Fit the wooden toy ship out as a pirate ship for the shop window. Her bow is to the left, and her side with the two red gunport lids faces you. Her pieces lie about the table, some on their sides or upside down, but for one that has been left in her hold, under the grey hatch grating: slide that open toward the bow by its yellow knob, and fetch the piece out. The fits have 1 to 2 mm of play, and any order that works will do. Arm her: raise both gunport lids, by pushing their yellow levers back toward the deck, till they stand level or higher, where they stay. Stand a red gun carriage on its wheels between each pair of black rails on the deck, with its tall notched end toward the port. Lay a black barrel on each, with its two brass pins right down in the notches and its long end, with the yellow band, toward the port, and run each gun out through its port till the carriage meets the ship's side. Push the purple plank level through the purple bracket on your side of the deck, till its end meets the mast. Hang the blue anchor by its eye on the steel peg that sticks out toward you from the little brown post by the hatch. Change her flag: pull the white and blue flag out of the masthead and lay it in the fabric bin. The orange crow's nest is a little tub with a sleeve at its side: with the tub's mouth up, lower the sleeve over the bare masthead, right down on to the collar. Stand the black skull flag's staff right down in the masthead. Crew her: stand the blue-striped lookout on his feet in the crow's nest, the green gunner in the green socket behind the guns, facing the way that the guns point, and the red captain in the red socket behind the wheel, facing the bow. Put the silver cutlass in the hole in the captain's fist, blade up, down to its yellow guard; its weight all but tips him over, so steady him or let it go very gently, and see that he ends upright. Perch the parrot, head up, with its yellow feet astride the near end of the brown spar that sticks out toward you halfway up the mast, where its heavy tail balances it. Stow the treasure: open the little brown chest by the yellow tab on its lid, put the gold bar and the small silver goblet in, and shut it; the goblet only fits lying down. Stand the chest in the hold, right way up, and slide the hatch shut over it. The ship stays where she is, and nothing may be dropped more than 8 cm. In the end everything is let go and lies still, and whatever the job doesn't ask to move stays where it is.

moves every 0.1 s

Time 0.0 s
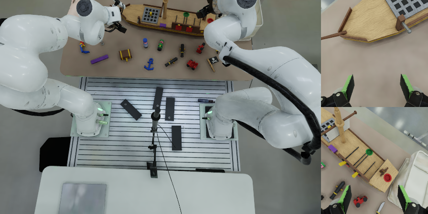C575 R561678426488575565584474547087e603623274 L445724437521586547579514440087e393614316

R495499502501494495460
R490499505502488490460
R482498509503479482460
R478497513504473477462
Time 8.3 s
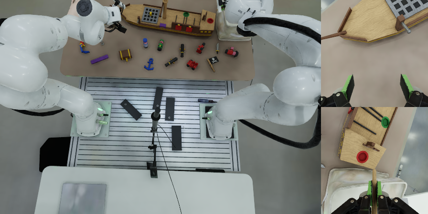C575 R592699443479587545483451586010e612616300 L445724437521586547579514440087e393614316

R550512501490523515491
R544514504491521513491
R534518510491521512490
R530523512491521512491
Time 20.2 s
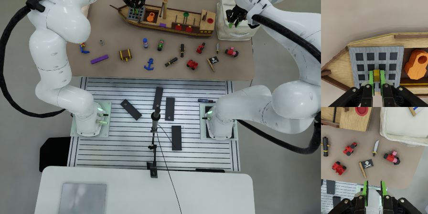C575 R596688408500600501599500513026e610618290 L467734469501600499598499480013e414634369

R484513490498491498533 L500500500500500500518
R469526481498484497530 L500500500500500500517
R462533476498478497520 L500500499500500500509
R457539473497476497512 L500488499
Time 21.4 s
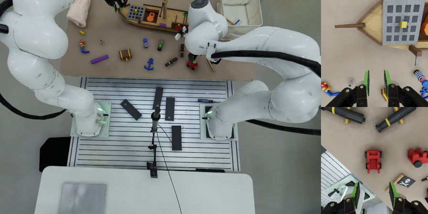C575 R555727383513599490559500581059e608616299 L444711449501600500598499480030e402617341

R499520498 L453475457
R499510500 L454474456
R500504500 L454474456
L454474457
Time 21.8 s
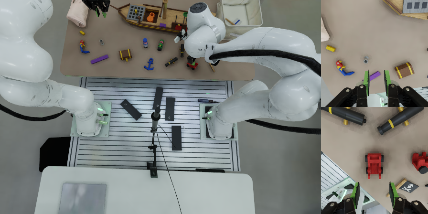C575 R555731383513599491558500581059e606615300 L424700432501600500598499479030e395614319

L454474458
L460477463500501501500
L465481468
L477488478
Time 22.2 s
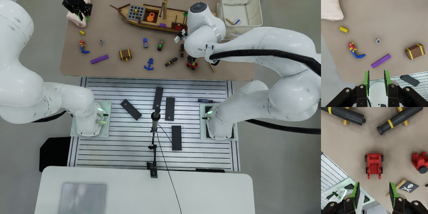C575 R555731383513599490559500581059e606615300 L409691418501600500598499478030e391616301

L483492485
L492497494
L497499498
hold
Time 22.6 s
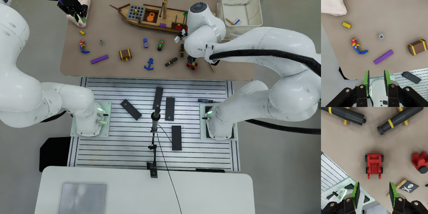C575 R555731383513599490558500581059e606615300 L406689415501600500598499478030e390617298

hold
R500509500501501500500
R501518499501502500500
R501523499
R502521500
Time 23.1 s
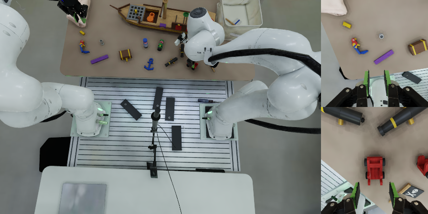C575 R556737382513599491560500580059e605615302 L406689415501600500598500478030e390617298

R501517501
R502516500
R501511501
R501507501
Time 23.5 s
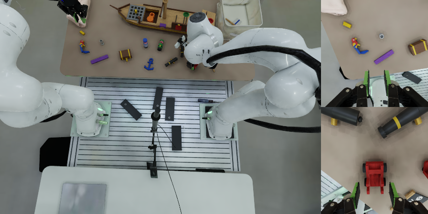C575 R556743382512599491560500580059e603615304 L406689415500600500598500478030e390616298

R500503501
R500502501
hold
hold
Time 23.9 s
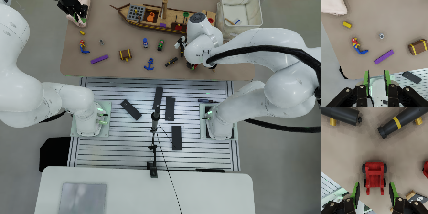C575 R556743382513599491560500580059e603615305 L406689415500600500598500478030e390616298

hold
hold
hold
hold
R500500500500500500460
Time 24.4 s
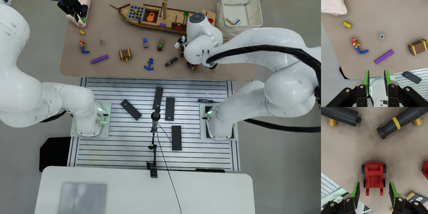C575 R556743382513599491560500580057e603615305 L406689415500600500598500478030e390616298

R500501500500500500460
R500501500500500500460
R500500500500500500460
R500500500500500500464
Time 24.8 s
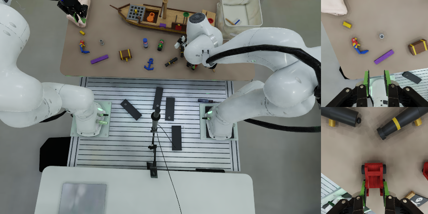C575 R556743382513599491560499580032e603615305 L406689415500600500598500478030e390616298

R500500500500500500468
R500489500500500500468
R500478500500500500468
R500461508500504501490
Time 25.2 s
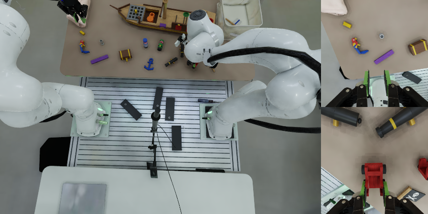C575 R556737383513599492561499579032e604615303 L406689415500600500598500478030e390616298

R499455514500508501490
R499448524499511501490
R498444527499513500490
R497446535500517501490
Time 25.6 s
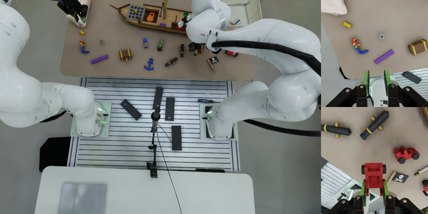C575 R556716394510599491574499567032e605615302 L406689415500600500598500478030e390616298

R496451540500519501490
R495468551499523501490
R494479557498527500490
R494494563498529500490
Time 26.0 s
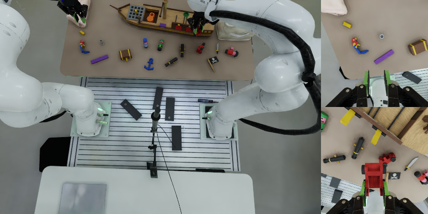C575 R555704415505599488594499535032e597615317 L406689415500600500598500478030e390616298

R493498563498529501490
R494512559498527501490
R494524556498526500490
R494535547498521500490
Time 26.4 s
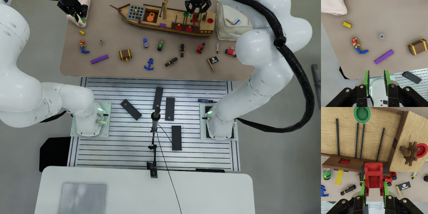C575 R554711439500599485600499496032e589620338 L406689415500600500598500478030e390616298

R494535541498518501490
R497531526499512501490
R497528517499507501490
R497521506500503500490
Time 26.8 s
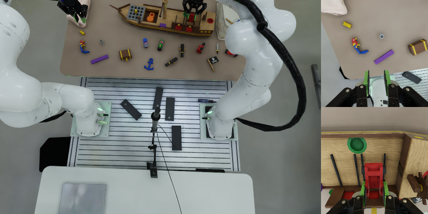C575 R553725449497599483598499480032e585626351 L406689415500600500598500478030e390616298

R499515502
R500507500
R500502499
hold
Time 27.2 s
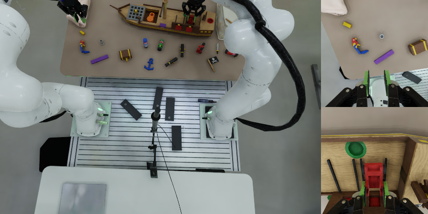C575 R553728450498599484598499480032e585627352 L406689415500600500598500478030e390616298

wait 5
R500502500
R500504501501501500490
R500506501
R499507501
R499506500
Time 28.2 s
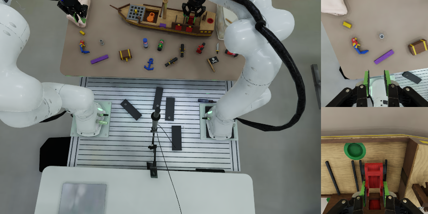C575 R553730450497599484598499479032e585627352 L406689415500600500598500478030e390616298

R500506501
R500504501
R500502501
hold
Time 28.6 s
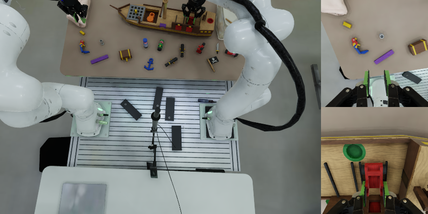C575 R553731450497599484598499479032e584627352 L406689415500600500598500478030e390616298

hold
R500500501500500500516 L502504498499493501518
R500500501500500500516 L504508497498486503518
R499500501500500500516 L509517494498476506515
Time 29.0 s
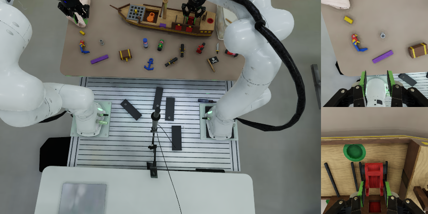C575 R553731450497599485598499479044e584627352 L407691414497600498600502494045e392616299

R500500501500500500509 L511521493499468508506
R500489502 L512524492500466510500
R500477503 L512523493501466510500
R502469501 L512524493502465510500
